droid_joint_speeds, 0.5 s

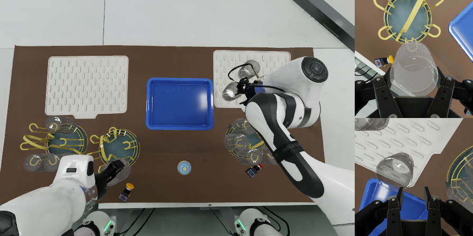R joints 17 12 -9 -106 11 121 68, 616 -285 142, 4 12 -99, -90 -43 -9, 40. L joints 6 -42 -30 -133 -23 99 -56, 331 200 284, 4 -8 -100, 70 -71 8, 69. Camera 449 -1 856, 12 -2 -99, -1 -100 2

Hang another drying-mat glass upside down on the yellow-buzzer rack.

[0.02, 0.01, -0.01, 0.00, -0.07, 0.01, 0.02, 0.54, 0.02, 0.01, -0.04, 0.02, 0.03, -0.02, -0.04, 0.68]
